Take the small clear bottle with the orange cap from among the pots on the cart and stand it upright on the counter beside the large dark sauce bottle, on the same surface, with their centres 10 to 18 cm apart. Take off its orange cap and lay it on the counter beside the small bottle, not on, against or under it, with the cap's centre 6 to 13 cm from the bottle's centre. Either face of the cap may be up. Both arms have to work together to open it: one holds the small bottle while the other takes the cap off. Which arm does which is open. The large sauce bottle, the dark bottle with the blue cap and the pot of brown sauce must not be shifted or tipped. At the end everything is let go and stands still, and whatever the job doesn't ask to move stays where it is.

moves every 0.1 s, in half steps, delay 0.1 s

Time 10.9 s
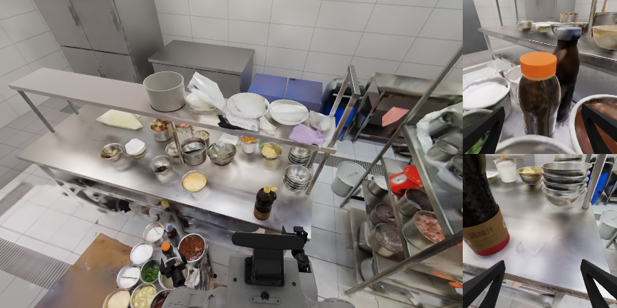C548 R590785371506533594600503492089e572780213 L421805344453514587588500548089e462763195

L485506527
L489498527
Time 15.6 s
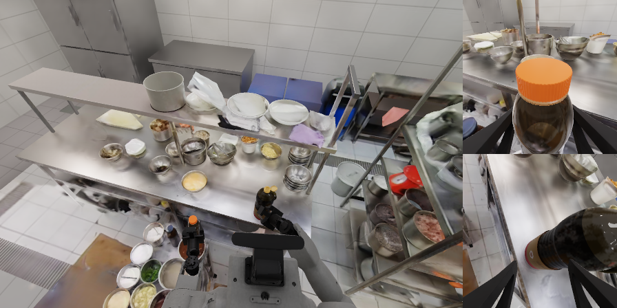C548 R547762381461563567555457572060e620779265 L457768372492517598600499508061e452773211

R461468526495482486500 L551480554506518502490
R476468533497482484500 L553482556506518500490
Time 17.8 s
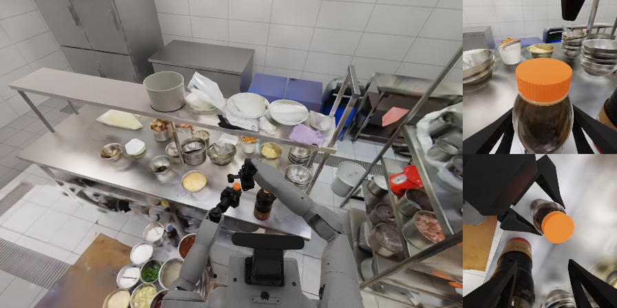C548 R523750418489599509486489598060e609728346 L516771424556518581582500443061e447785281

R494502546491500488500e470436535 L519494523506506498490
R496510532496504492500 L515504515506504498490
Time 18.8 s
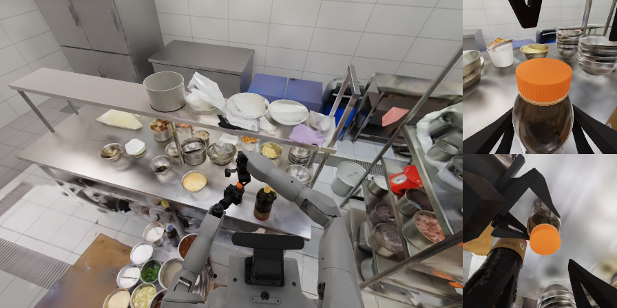C548 R523756428500600501489499599060e602712354 L521776431561515578579500438061e449784288

R494510500e498472508 L508502504
R500494502 L506500500
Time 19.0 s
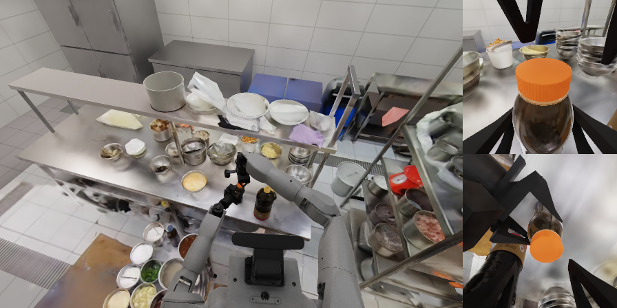C548 R522759428500600499489501599060e601710355 L521776432561514578578500438061e449784288

R500482510 L506500498
R500492506 L506500498
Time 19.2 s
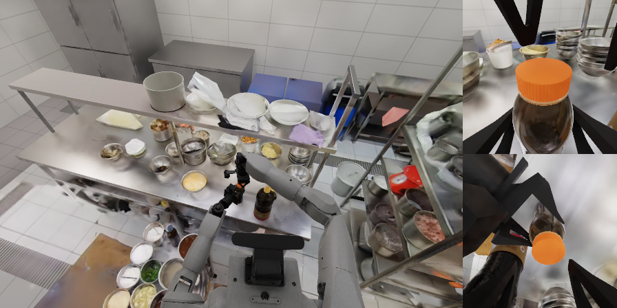C548 R522759428500600499489501599060e601709355 L521776432561514578578500438061e449784289

L506500498
L506500498
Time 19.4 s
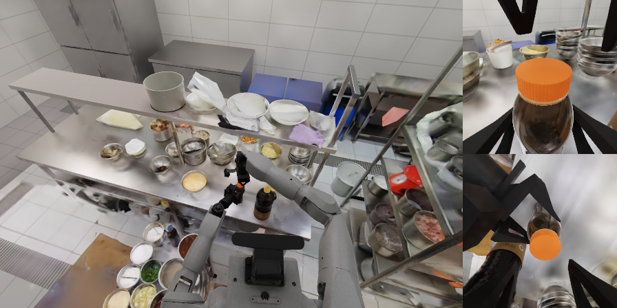C548 R522757429500600500489500599060e601708356 L521776432561514578578500438061e449784289

L504500498
hold
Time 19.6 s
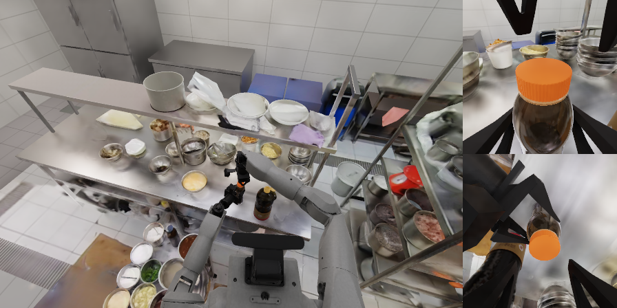C548 R522757429500600500489500599060e601708356 L522776432561514578578500438061e450784289

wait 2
R498514500498502500500
R494524502498504500500
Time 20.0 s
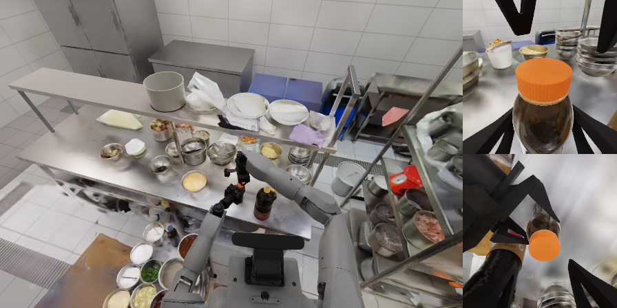C548 R522757429500600500490500599060e601708356 L522776432561514578578500438061e450784289

R492524500
R492520498500502500493e496486504
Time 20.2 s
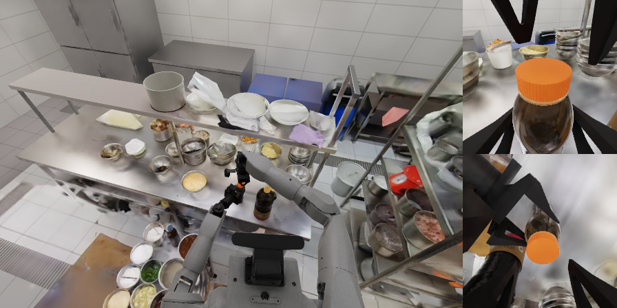C548 R522759430500600499491501600060e600709355 L522776432561514578578500438061e450784289

R492514500500502500493e498478506
R496504504
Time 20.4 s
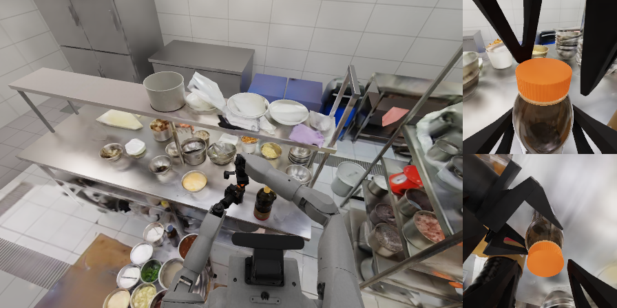C548 R521764429501600499492501600056e600709356 L522776432562514577578500438061e450784289

R494498508
R492508504
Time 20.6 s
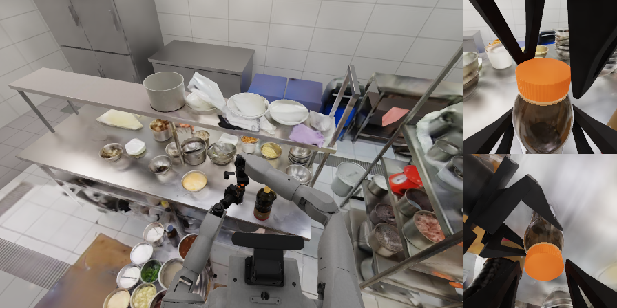C548 R522764429501600499492501600054e600708356 L522776431562514577578500438061e450784289

R490512502500502500500e494490504
R492510498e496486504
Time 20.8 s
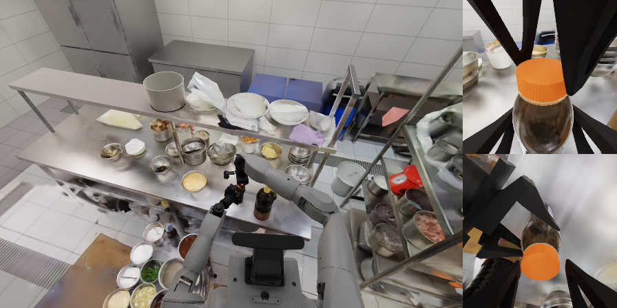C548 R521765430501600499493501600054e599708356 L522776431562514577578500438061e450784289

hold
R496488506
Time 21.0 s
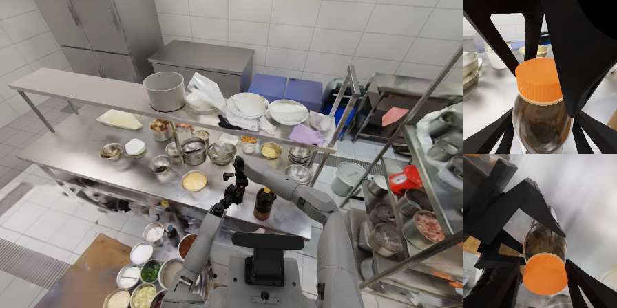C548 R521768429501600497494503600054e599708356 L522776431562514577578500438061e450784289

R496488506
R498494502
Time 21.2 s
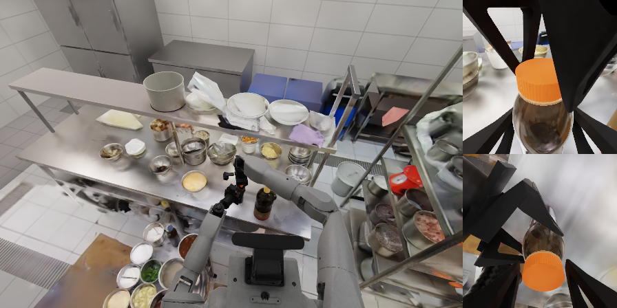C548 R521767430501600498494502600054e599707356 L522776431562514577578500438061e450784289

hold
hold
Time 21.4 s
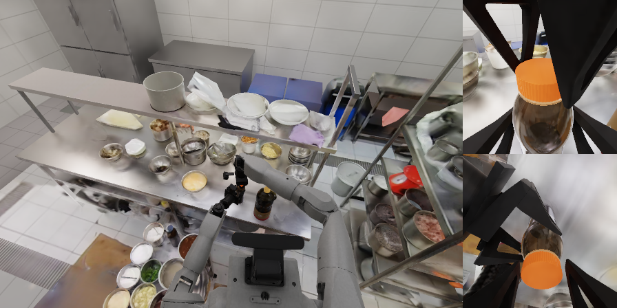C548 R521766430501600499494501600054e599707357 L522776431562514577578500438061e450784289

hold
R498494500
R496490502
R496490502500500500474
R496494500500500500474
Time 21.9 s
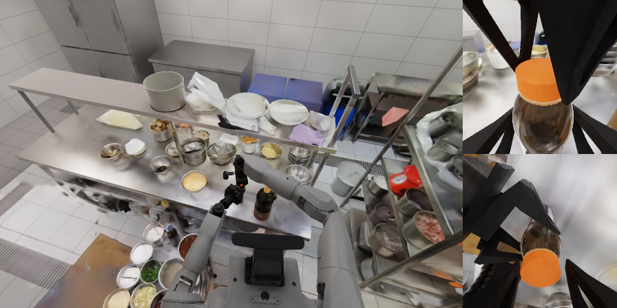C548 R520765430501600499494501600048e599706357 L522776432562514578578500438061e450784289

R498500502500500500486
R500498502500500500487
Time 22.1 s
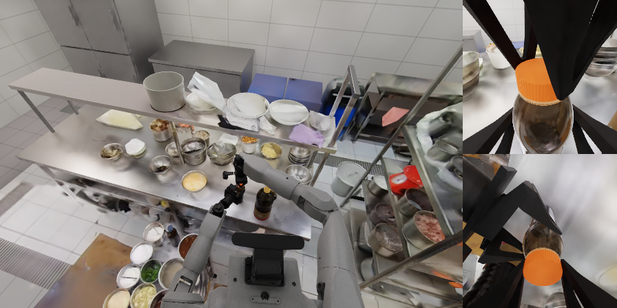C548 R520765430501600498494502600042e598706357 L522776432561514578579500438061e450784289

R500498502500500500487
hold
R500498502502454500490
R500498502502408502490
R500498500500384502490e506476504
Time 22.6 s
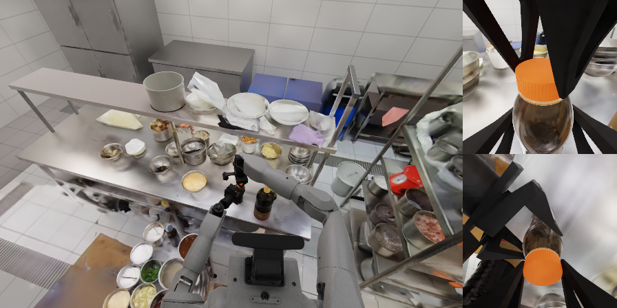C548 R520765430501600498477502597042e598706357 L521776432561514578579500438060e450784289

R502498502500374500490e506476504
R502496504502362502490
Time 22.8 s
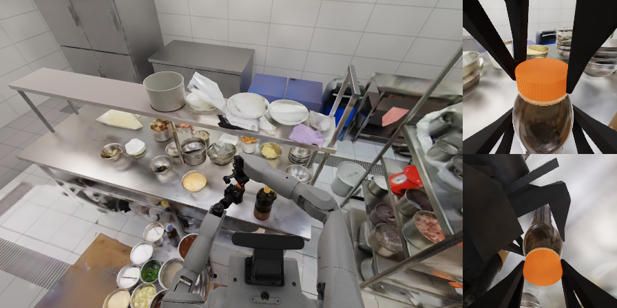C548 R520765430501600498449502586042e599704357 L521776432561514578579500438060e450784289

R502496502500352502490
R502498502500342502490
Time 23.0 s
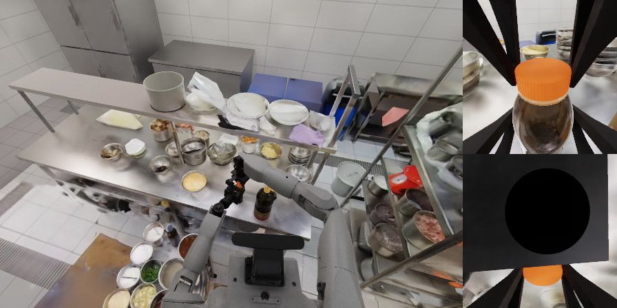C548 R520765430501600498426502567042e599703357 L521776432561514578579500438060e450784289

R500496502500330502490
R500490502502364502490
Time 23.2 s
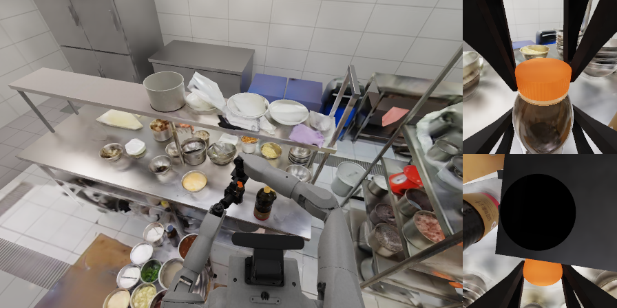C548 R520765430502600498409502541042e599702358 L521776432561514578579500438060e450784289

R500484502500400502490
R500480500500436502490
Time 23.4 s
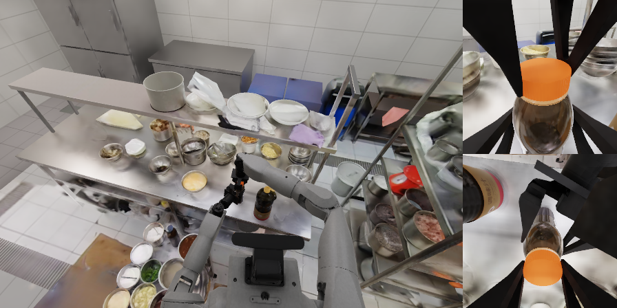C548 R520765430502600499402502519042e599701358 L521776432561514578579500438060e450784289

R500476502500470500490
R500480504502494500490
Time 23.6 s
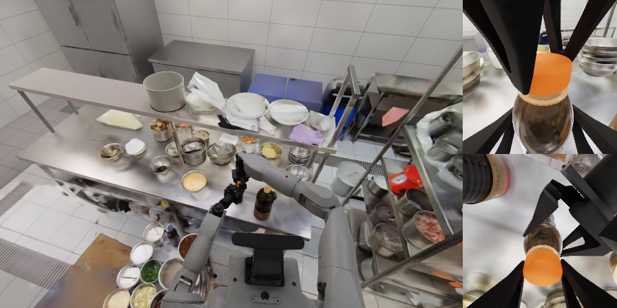C548 R520764430501600499400501494042e599700358 L521776432561514578579500438060e450784289

R500484502
R502484502
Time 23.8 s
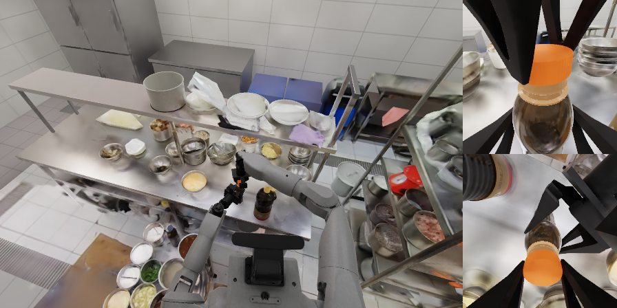C548 R520762430501600499400501491042e599699358 L521776432561514578579500438060e450784289

R502486500
R504488498 L488500509
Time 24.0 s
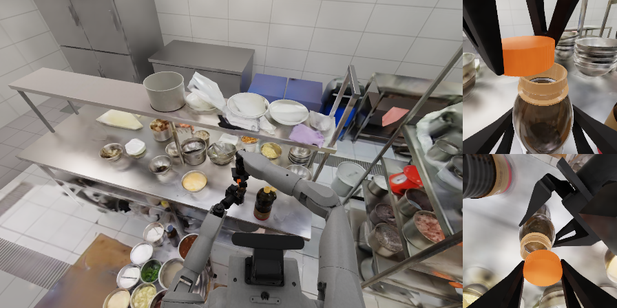C548 R519760430501600500400501491042e599698358 L523776431563514576577500436060e450784289

R504494498 L490500506
L494502504
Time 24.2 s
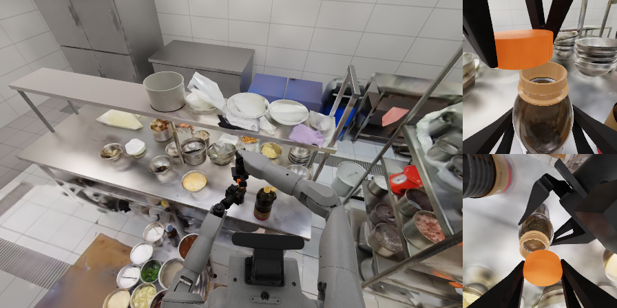C548 R519759430500600500400500491042e599697358 L523776431563514576577500436060e450784289

L496502502
R504502498 L496500502
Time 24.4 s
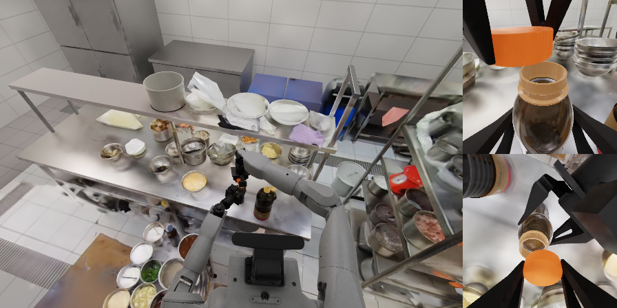C548 R519758430500600500400500491042e599697358 L523776431563514577577500437060e450784289

R504502498 L496500502
hold
hold
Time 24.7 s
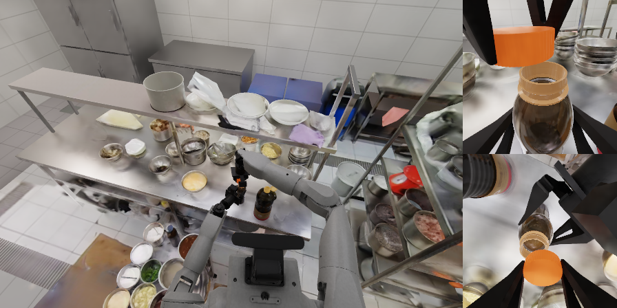C548 R519758430501600500400501491042e599697358 L523776431563514577577500437060e450784289

hold
hold
hold
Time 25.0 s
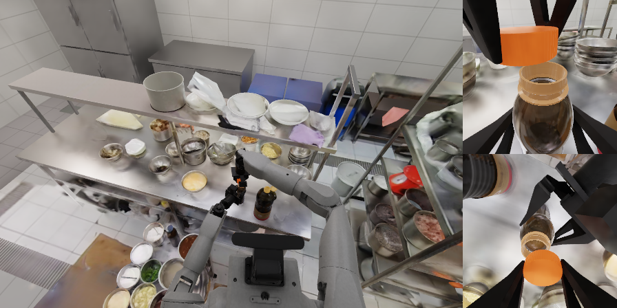C548 R519758430501600500400501491042e600697358 L523776431563514577578500437060e450784289

hold
R498492500 L500500500500500500531
R494486498498504500490 L500500500500500500531
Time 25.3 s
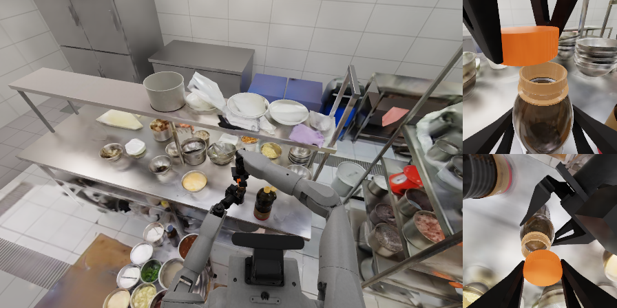C548 R519758430501600500400501491042e600697358 L523776431562514577578500437063e450784289

R486484497500510500490 L487500483500502500524
R480486497502512500490 L476500465500502500505
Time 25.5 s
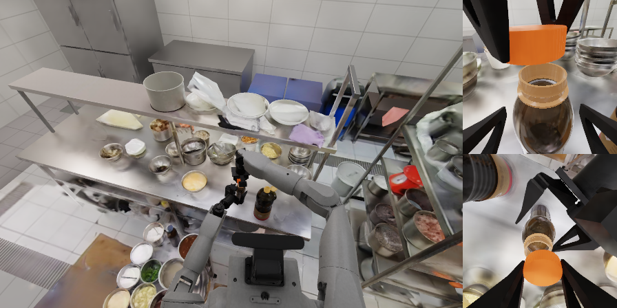C548 R519757430501600499400501494042e600697358 L522776431562514577578500437087e450784288

R478492495500514500490 L463502448
R472496491500514500490 L453510438
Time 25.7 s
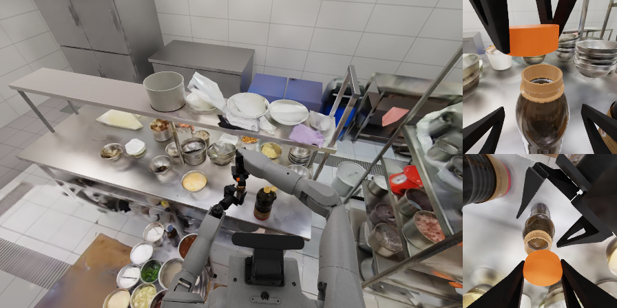C548 R519756430501600500400501500042e599696358 L520775428562513577578500437089e448785285

R470498491500514502490 L455510438
R469498489500516500490 L457508438
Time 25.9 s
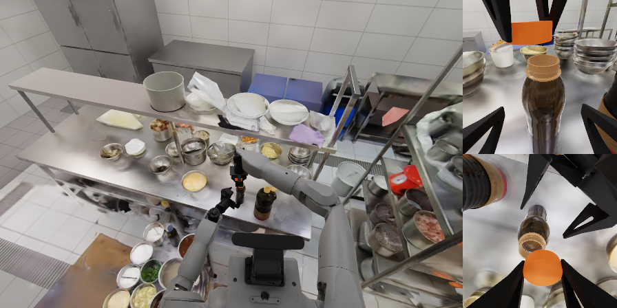C548 R516756429501600499400501505042e598696359 L515775423562513578578500438089e444785280

R469500489500518500490 L459506436
R467500490500518500490 L459504438
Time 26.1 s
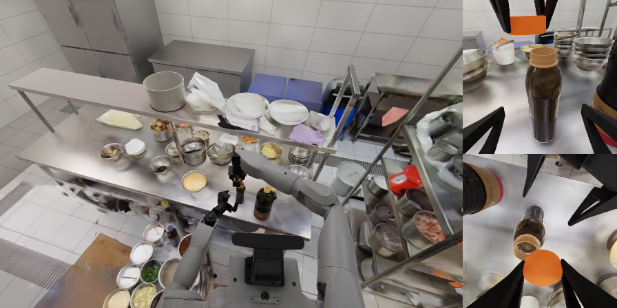C548 R514756428501600500401501512042e597696359 L511775417562513577578500438089e440784274

R461500486500520500490 L457506436
R459500486500524500490 L457504436
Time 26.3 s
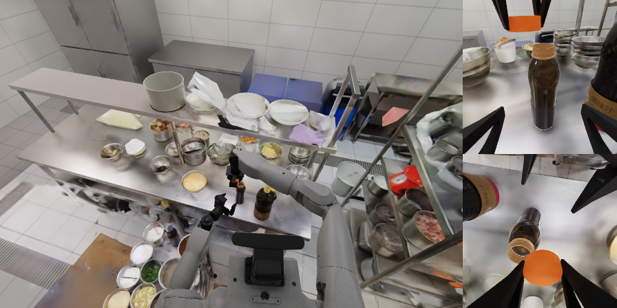C548 R511755427501600500402501519042e595696359 L506775412562514577578500438089e436784268

R459502484500522502490 L459504438
R459502484500522502490 L459506438
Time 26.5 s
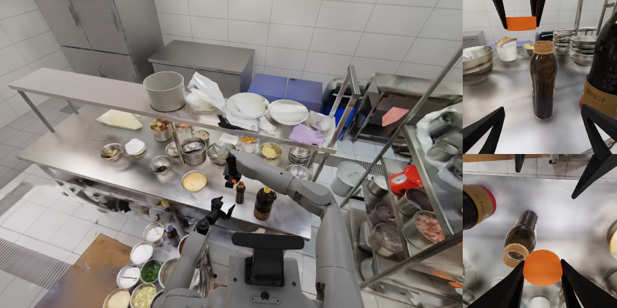C548 R508755426501600500404501528042e593696360 L501775406562513578578500438089e433783262

R461504486500524500490 L459506436
R461504486500524500490 L461504438
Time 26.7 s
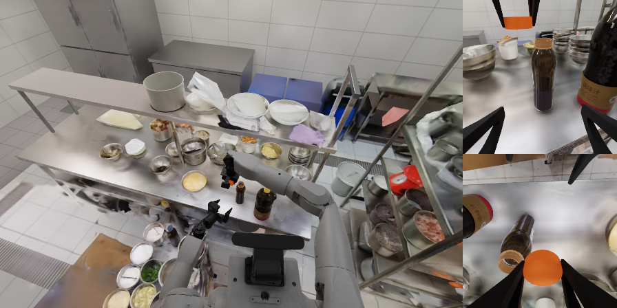C548 R505755425501600500407501536042e591697360 L497775401562513578578500438089e429781256

R459510486500524500490 L461506436
R463518488500524500490 L459504434
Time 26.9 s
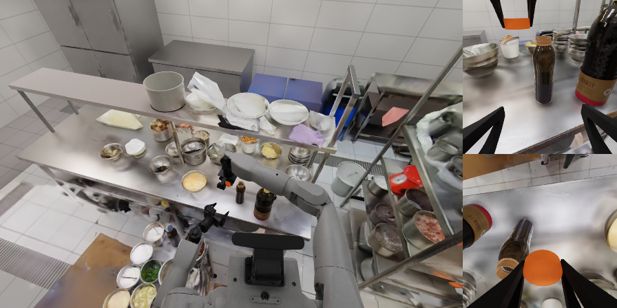C548 R502756424501600500409501542042e589697360 L493775397562514578578500438089e427780251

R469522489500524500490 L459506436
R478542491500522500490 L461508436
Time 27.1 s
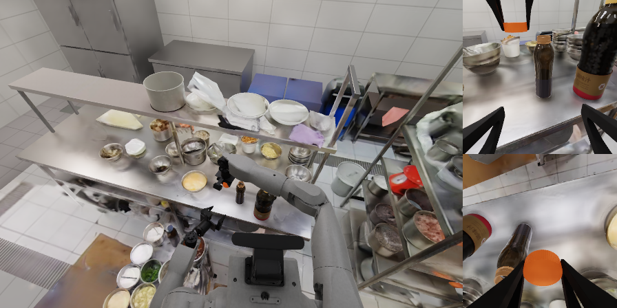C548 R498757422501600500415501552042e586698360 L488774390562513578578500438089e423776244

R484560495500522500490 L461506436
R490568496500522500490 L463504438
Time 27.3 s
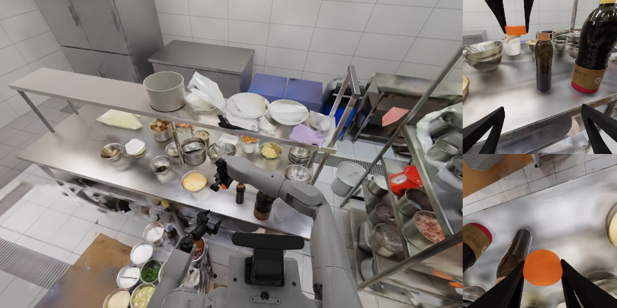C548 R496760422501600500419501559042e585700360 L483774384562513578578500438089e420773237

R494576494498522500490 L482506461
R494576498500520500490 L499506482
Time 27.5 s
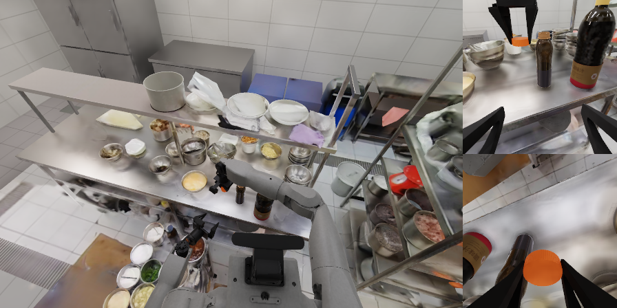C548 R496766421501600500423501564042e584703360 L480774380561513578578500438089e418771233

R496578500500520500490 L506500496
R496550498500512500490e487544489 L504496498
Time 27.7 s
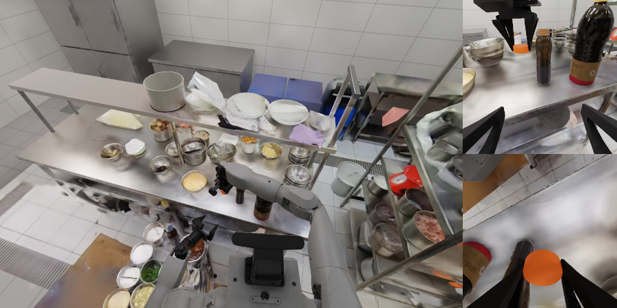C548 R496774421501600499430501571042e583708359 L479776378561515578578500438089e418770230

R496552496500512500490e487548487 L504496498
R494564496500518502490 L504496500
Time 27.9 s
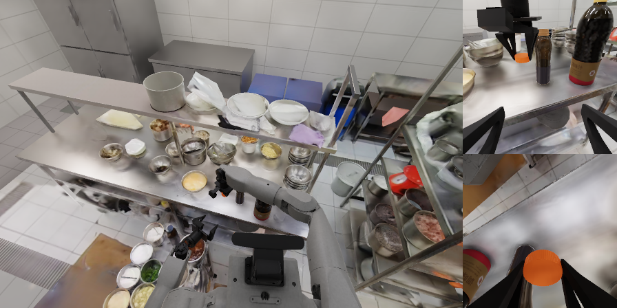C548 R496780421501600500433501574042e582712357 L479775378562514577578500438089e418770230

R496580498500520500490
R498556496498512500490
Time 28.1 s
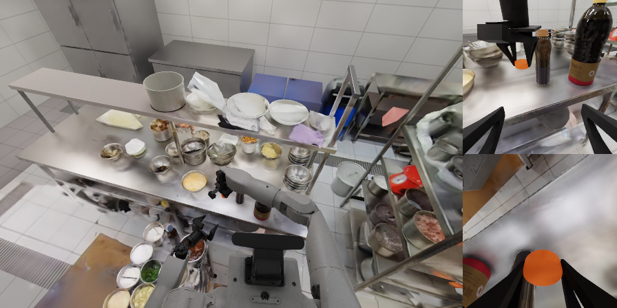C548 R496785422500600500438500579042e581716356 L479775378562514577578500438089e418770231

R496556494498510500490
R494562500500514500490
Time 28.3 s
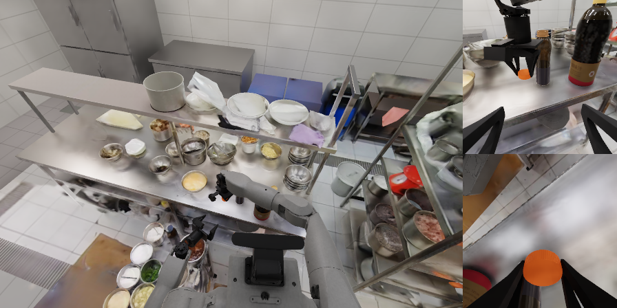C548 R496792420501600498441502581042e579719355 L479775378562514577578500437089e418770231

R494568502502516500490e473552479
R494552496500510500490e479548481
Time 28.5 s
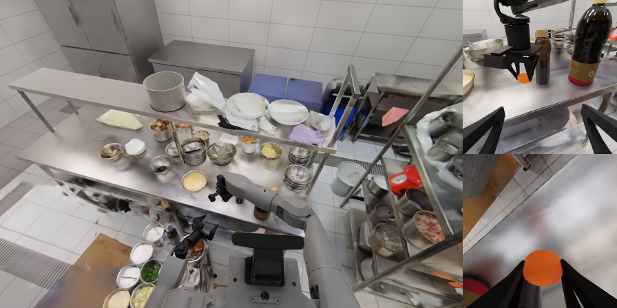C548 R496796422501600500446501584042e578722354 L479775378562514577578500437089e418770231

R493552488
R496546492
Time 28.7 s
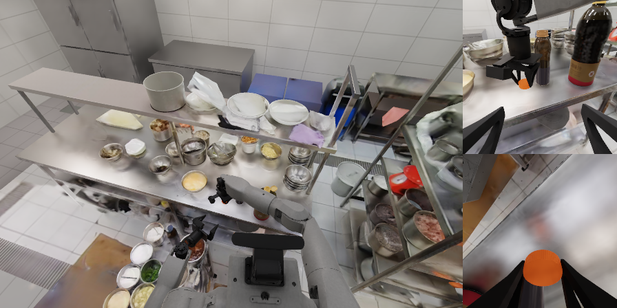C548 R496802421501600499449501586042e576727352 L479775378562514577578500437089e418770231

R496534502
R496528502
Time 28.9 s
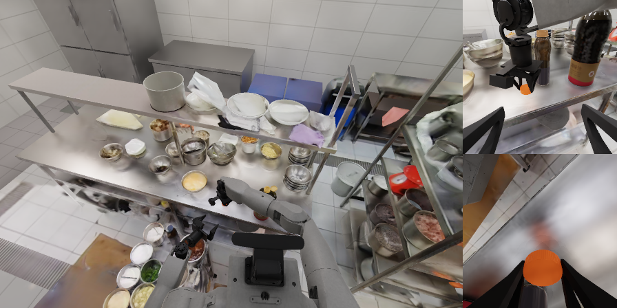C548 R496806420500600498449502586042e575729351 L479775378562514577578500437089e418770231

R494522500
R494520498
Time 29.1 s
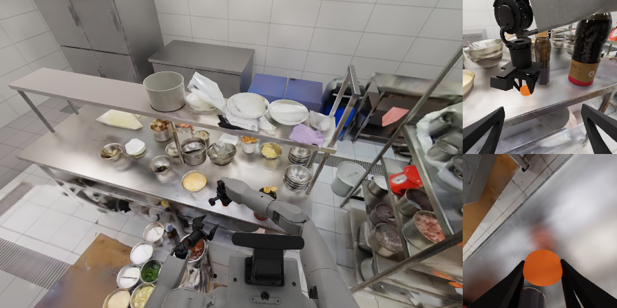C548 R496808421500600499449501586042e574730351 L479775378562514577578500437089e418770231

R496520498
R496520500
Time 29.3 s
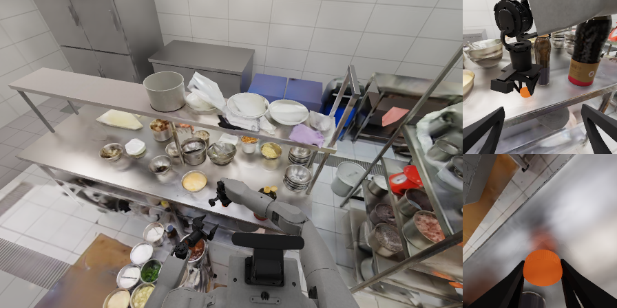C548 R495809421500600499449501586042e574730350 L479775378562514577578500437089e418770231

R496518500e488518491
R496518500e488518491
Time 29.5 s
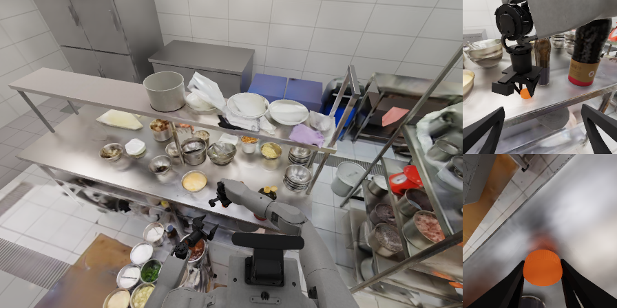C548 R496811421500600499449501586042e573731350 L479775378562514577578500437089e418770231

R494514496
R496508496
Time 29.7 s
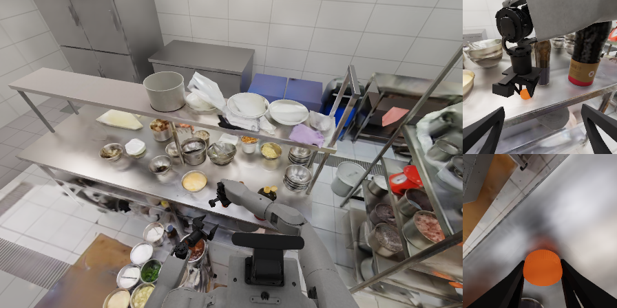C548 R496812421500600500449501586042e572733349 L479775378562514577578500437089e418770231

R496502498
R496500500
